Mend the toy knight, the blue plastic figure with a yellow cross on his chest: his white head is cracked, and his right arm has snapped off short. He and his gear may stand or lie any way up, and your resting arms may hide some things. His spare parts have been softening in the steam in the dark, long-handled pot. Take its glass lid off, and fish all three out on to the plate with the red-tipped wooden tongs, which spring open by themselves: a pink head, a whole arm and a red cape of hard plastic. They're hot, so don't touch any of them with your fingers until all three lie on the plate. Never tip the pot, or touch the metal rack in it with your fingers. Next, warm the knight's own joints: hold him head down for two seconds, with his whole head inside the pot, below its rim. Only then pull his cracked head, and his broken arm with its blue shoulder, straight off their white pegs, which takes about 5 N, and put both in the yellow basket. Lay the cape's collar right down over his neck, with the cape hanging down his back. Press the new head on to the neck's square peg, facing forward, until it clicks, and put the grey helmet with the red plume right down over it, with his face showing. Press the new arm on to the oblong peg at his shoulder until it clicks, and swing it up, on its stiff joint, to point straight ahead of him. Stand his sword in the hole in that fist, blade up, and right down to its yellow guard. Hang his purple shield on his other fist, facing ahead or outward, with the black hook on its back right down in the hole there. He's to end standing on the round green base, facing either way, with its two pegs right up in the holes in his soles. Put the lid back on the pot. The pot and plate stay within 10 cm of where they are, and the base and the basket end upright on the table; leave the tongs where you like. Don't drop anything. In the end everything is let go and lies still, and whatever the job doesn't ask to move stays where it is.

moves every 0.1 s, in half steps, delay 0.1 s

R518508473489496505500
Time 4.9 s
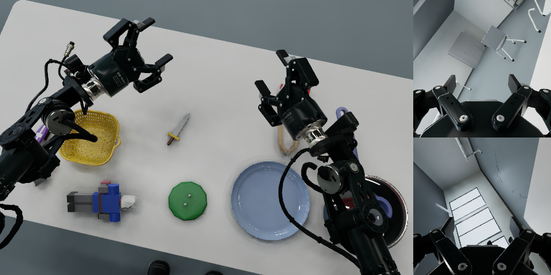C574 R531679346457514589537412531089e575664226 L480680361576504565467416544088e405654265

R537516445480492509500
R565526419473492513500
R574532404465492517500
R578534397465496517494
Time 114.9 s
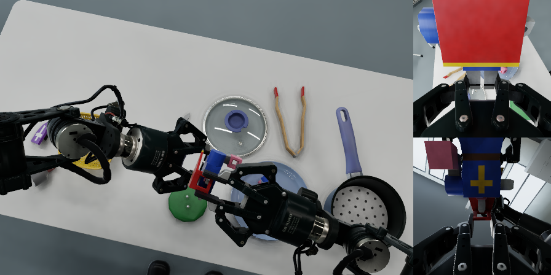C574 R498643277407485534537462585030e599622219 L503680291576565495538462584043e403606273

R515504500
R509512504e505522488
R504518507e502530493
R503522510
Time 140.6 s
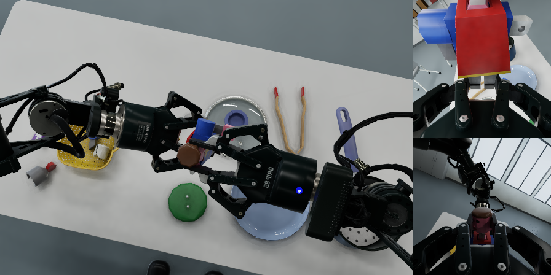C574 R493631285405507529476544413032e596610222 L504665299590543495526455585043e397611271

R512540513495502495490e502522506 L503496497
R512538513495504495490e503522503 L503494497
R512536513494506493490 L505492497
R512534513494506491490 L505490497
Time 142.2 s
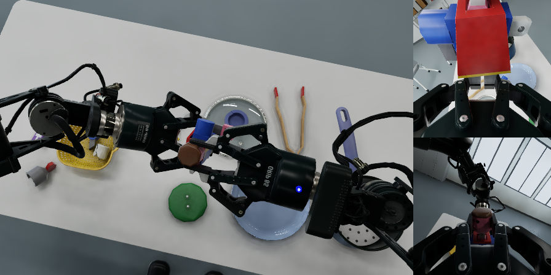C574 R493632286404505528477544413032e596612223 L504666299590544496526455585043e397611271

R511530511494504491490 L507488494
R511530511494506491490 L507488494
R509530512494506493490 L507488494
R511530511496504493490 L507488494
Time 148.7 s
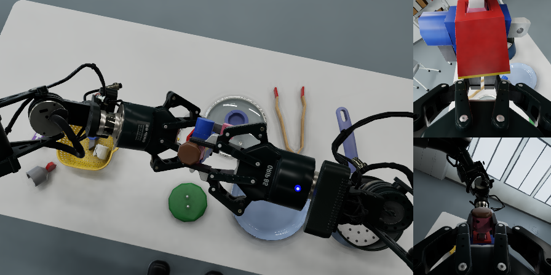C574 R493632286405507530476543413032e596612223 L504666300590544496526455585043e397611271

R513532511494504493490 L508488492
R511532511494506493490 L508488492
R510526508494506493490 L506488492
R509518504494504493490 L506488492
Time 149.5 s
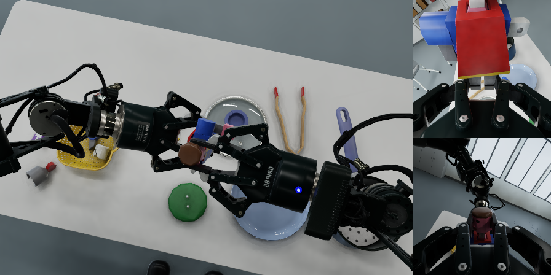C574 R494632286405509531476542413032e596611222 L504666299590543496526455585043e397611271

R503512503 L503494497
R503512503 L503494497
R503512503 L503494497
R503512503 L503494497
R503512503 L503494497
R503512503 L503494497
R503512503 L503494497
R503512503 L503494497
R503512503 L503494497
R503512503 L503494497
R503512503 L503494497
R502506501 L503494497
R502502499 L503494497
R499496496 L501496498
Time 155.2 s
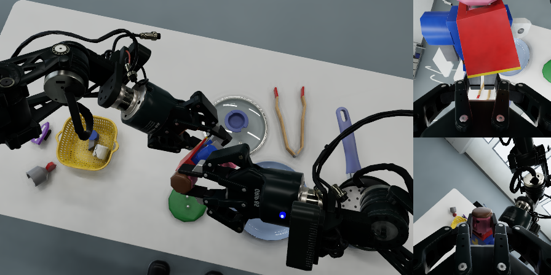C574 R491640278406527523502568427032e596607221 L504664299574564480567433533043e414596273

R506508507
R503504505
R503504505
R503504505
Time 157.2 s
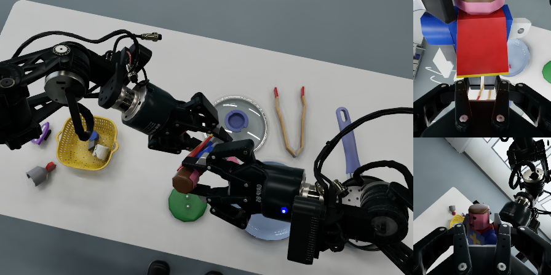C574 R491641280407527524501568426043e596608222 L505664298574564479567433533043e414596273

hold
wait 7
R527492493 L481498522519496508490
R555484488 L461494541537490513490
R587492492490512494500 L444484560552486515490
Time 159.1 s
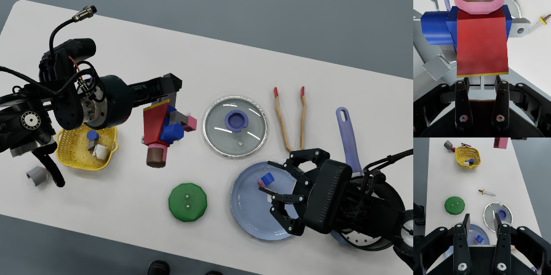C574 R527667284450577540461521410043e597603212 L483660322555571545579439499043e402583261

R519630526450550466500
R516638521453544469500
R515638519456540472500
R516638514460536475500e403544594
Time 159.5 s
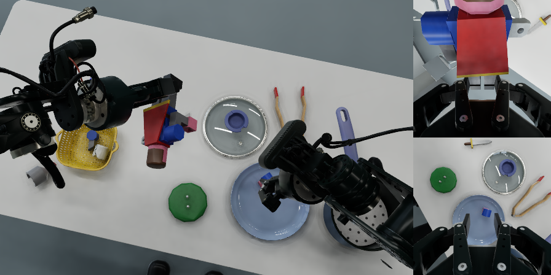C574 R532693290481596522433504426043e584607235 L483660322555571545579439499043e402583261

R516636512463534479500e395554581
R512604513475524482500
R506580507482516488500
R500542500490508494500
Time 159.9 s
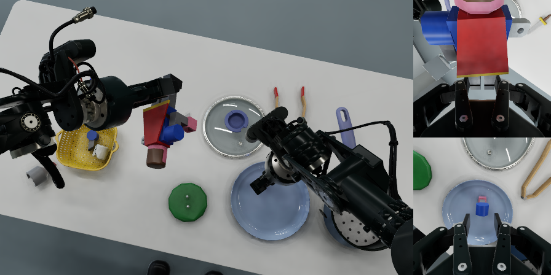C574 R536717293498600503418500442043e568616249 L483660322555570545579439499043e402583261

R498516499e479502508
Re488490503
R497496503
R496498501
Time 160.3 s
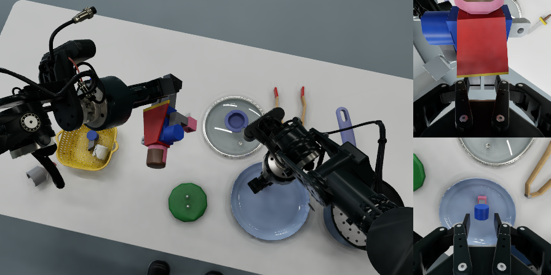C574 R537721293500600500417499444043e564619251 L483660322555570545579439499043e402583261

hold
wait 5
R501520502
R499540502
R499542496
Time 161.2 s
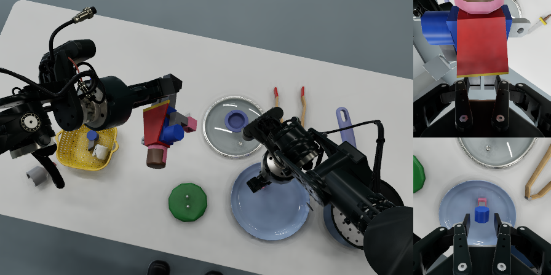C574 R536723293499600500417500444043e563620251 L483660322555570545579439499043e402583261

R499532496e483508507
R502522499e481500505
R502516501
R500508500
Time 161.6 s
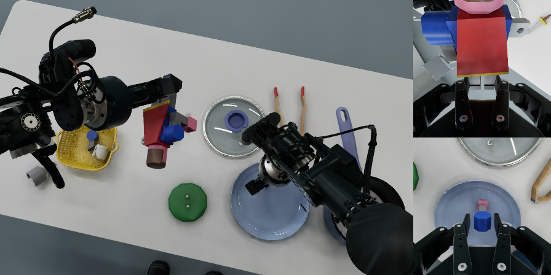C574 R536729293499600500417499444043e560623252 L483660322555570545579439499043e402583261

R499504498
hold
hold
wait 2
R502502499501500502460
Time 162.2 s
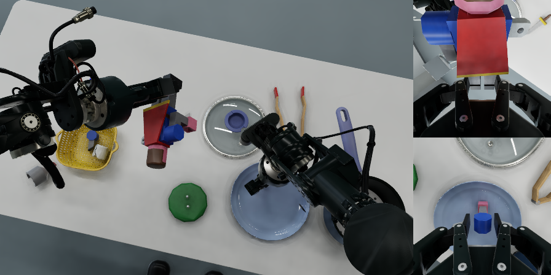C574 R536729293499600500417499444043e560624253 L483660322555570545579439499043e402583261

R502502499501500502460
R504500499500500500470
R502500499500500500474
R502500499500500500474
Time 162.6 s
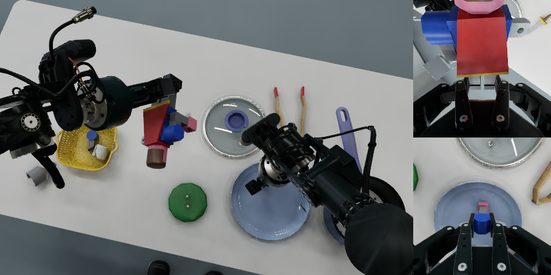C574 R536729293499600500417499444026e560623252 L483660322555570545579439499043e402583261

R502500499500500500474
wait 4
R500472500
R500444500500502500490
R502434499502538499490
R504442493502570499490
R510452483499584498490e505440488
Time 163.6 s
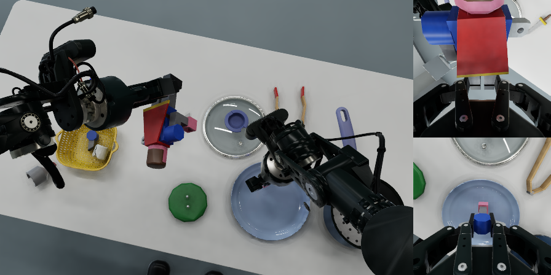C574 R536721292498600500409499459026e563617251 L483660322555570545579439499043e402583261

R512456484499592498490e491432490
R519460485499600496490e489434489
R521464484499602496490e493442487
R518472483501600496490
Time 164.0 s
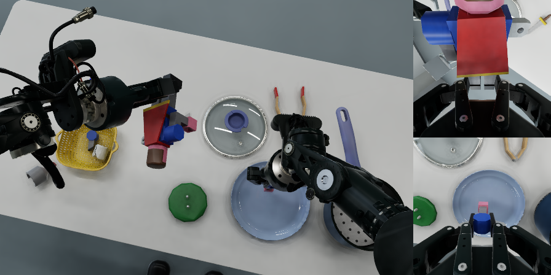C574 R537714288498600499402498519026e563607249 L483660322555570545579439499043e402583261

R514478484501592496490
R510488483499586498490
R510494485499586498490e494478493
R512502484499586498490
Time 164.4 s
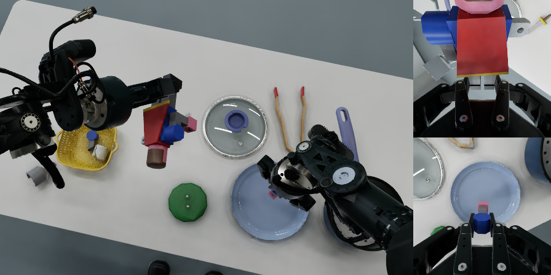C574 R540711284499600500437500577026e564602247 L483660322555570545579439499043e402583261

R510506485501586498490
R510514483500586500490
R508520481498586501490e510508499
R509526479498588501490e509514502
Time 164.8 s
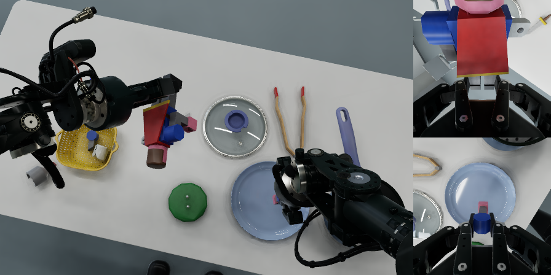C574 R542713281499600500496500600026e566602246 L483660322555570545579439499043e402583261

R511532480499586496490
R509538479498584499490
R507542478498582501490
R506526484498548501490
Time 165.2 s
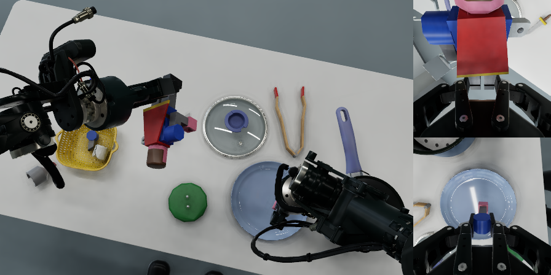C574 R543719278500600500556500583026e569606246 L483660322555570545579439499043e402583261

R504510491498512499490e495500503
Re486490504
R499498504
R497498503
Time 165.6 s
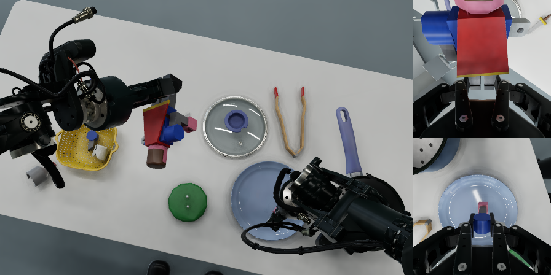C574 R544722276500600499567500575026e570609246 L483660322555570545579439499043e402583261

hold
hold
hold
hold
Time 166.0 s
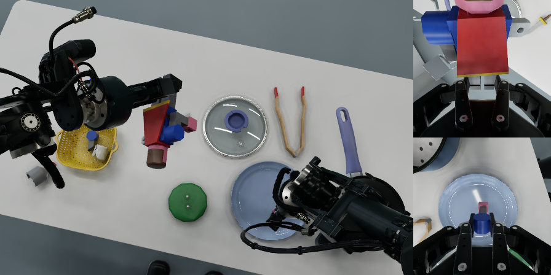C574 R544722276500600499567500575026e570609247 L483660322555570545579439499043e402583261

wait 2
R502512499
R502522501
R500526500
R499522498e472496512
R499518498e466488513
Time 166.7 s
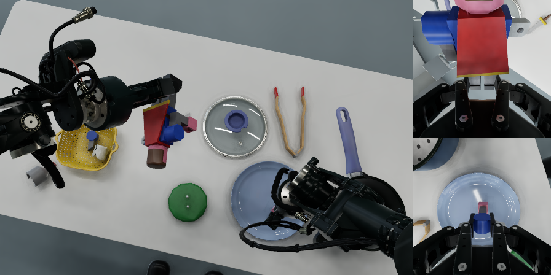C574 R544725276500600499567500574026e569611248 L483660322555570545579439499043e402583261

R501512502
R499512502
R499516498
R499512498e475496509
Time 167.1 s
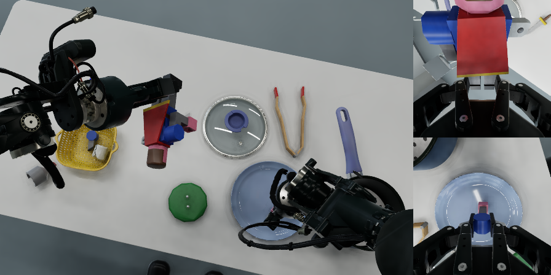C574 R544728277500600500567500575026e564610249 L483660322555570545579439499043e402583261

R501506498e477490506
hold
hold
hold
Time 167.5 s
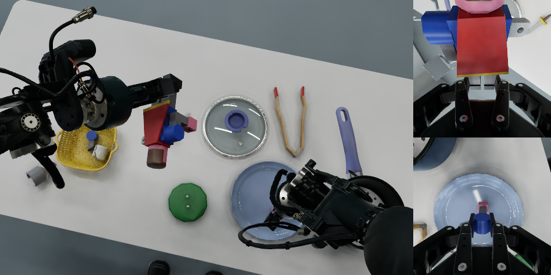C574 R544729277501600499567500575026e562610250 L483660322555570545579439499043e402583261

hold
R498502501501498502514
R500502500501498502514
R502500499500500500512
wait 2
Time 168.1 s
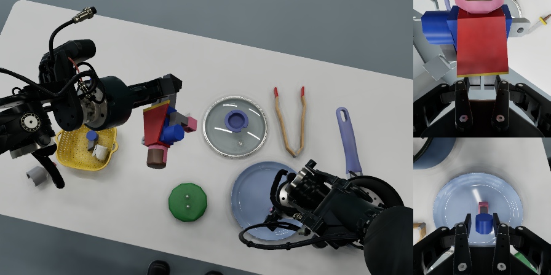C574 R544729277500600500566500575039e562609250 L483660322555570545579439499043e402583261

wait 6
R500472500
R500442500
R502420501510482514500
R504412501518464528500e557422442
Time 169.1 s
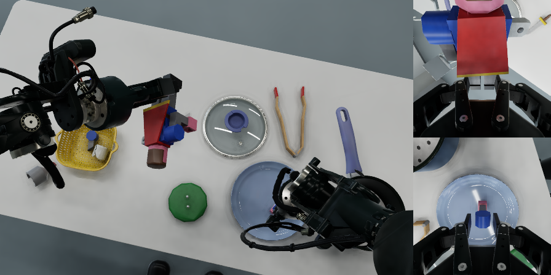C574 R544722276498600500564501577039e564604247 L483660322555570545579439499043e402583261

R514418498525452539500e582440425
R515426502533442545500
R515436502539444546500
R515442509543446545500
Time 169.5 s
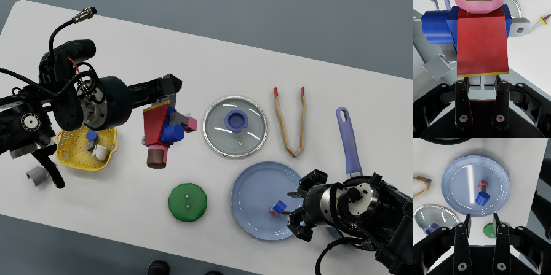C574 R545707276468594513528496596039e579595234 L483660322555570545579439499043e402583261

R510452514549448543500
R514462521554454542500
R506472531559460536500
R504482540566464530500
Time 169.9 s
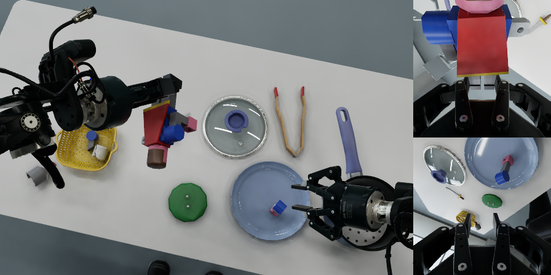C574 R545696280434571525495462592039e592602224 L483660322555570545579439499043e402583261

R498488546573472518500
R496496549576482507500e534588470
R493486543580484489500e530562457
R497482536584488474500e525540454
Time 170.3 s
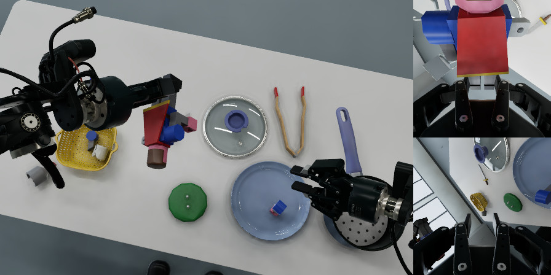C574 R544693290422548540481421558039e597616221 L483660322555570545579439499043e402583261

R496478518578486465500
R494480502570484459500
R496490491566478454505
R495498483561474451505
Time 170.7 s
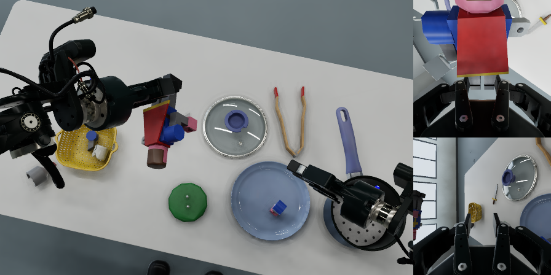C574 R543689293429542556452412504040e601619214 L483660322555570545579439499043e402583261

R501522471557470450500e511512470
R503536464557466448500e510518475
R512568451552466447500
R514584443550464446500
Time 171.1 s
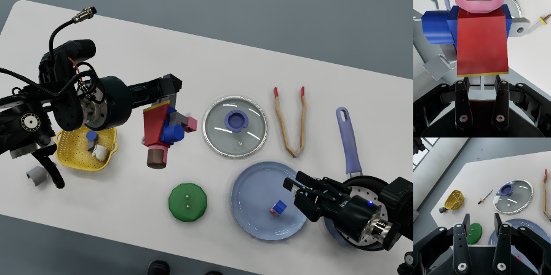C574 R543694287432544558428446456043e603621209 L483660322555570545579439499043e402583261

R519604437543468449500
R522612436540470456500
R519596447527478468500
R514574459517486479500e499550488
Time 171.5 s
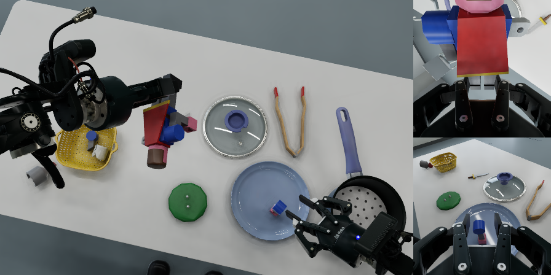C574 R547714275435549558430491429043e602627210 L483660322555570545579439499043e402583261

R505538480508494492500e502532483
R503518489
hold
hold
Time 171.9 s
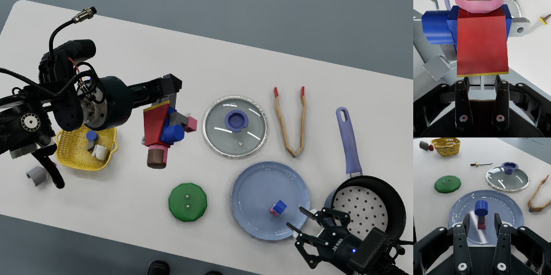C574 R549721271435550558433500426043e602633209 L483660322555570545579439499043e402583261

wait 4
R487510514
R472518526498500501500
R469518523
R478514518499500502500e494526500
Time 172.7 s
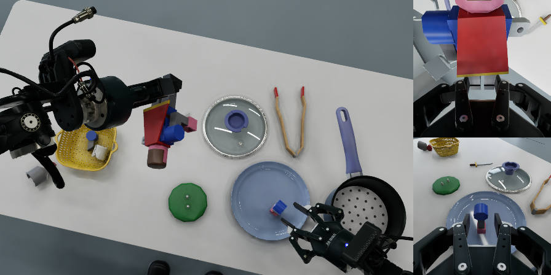C574 R545723274435550557433499426043e601635211 L483660322555570545579439499043e402583261

R487512514e497524490
R491514504
R492508500
R498502501
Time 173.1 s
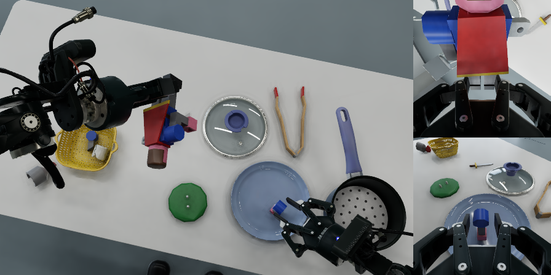C574 R543725277435550557433498426043e600639211 L483660322555570545579439499043e402583261

hold
hold
R500502500499500498460
R500502500499500498460
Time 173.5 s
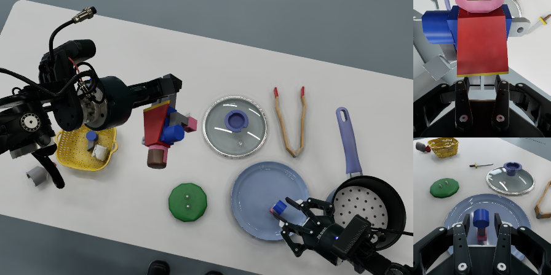C574 R542725277435550557433498426037e600639211 L483660322555570545579439499043e402583261

R500500500500500500469
R500500500500500500474
R500500500500500500474
R500500500500500500474
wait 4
L510516491476478488490
L518532481454456475490
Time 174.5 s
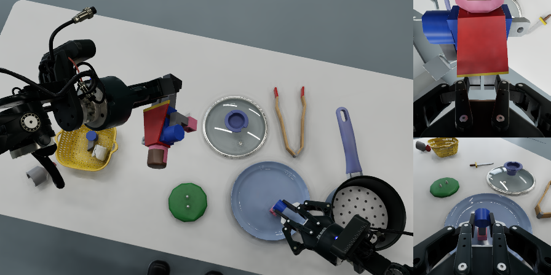C574 R542725277435550557433498426026e600639211 L483660322555571544578437504043e402584261

L524540475449448470490
L524542473447448471490
R500472500e511486479 L525544471447450471490
R500446500496498501490e517468469 L526542474447448471490
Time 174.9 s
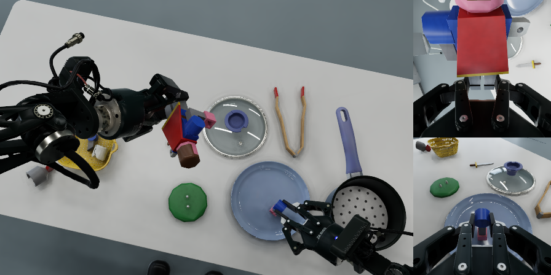C574 R542724277435550557433498426026e600638211 L487667317555574538553434554043e403588265

R489444505466490497490 L526542474447448471490
R476452512439480489490 L526540474449448470490
R463432526437480473490 L524542475449448470490
R460428527439484458490 L524542473446448469490
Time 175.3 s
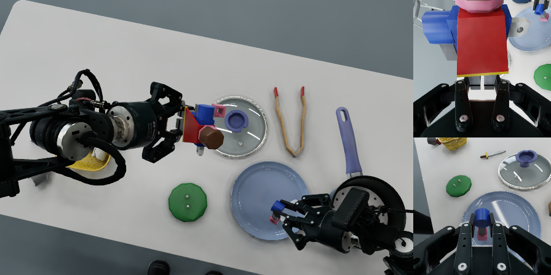C574 R540716276435568533438477425026e600629214 L492675311558575531511455588043e404597270

R439408535455492454490 L524542473446448469490
R426390550473498453490e428426602 L524542473446448469490
R420382556492500469490 L526542473446448469490
R425386561505500486490 L526542474446446469490
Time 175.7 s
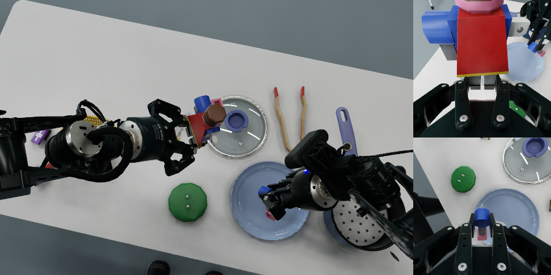C574 R529700283458590508432474432026e591617231 L497683306564572526468494595043e402607273

R437392560508502498490 L526540474447448471490
R437390560509502502490e444434529 L525540471446448469490
R443392558510502506490e444430521 L526538473449448470490
R447392559510500508490 L525540471449450470490
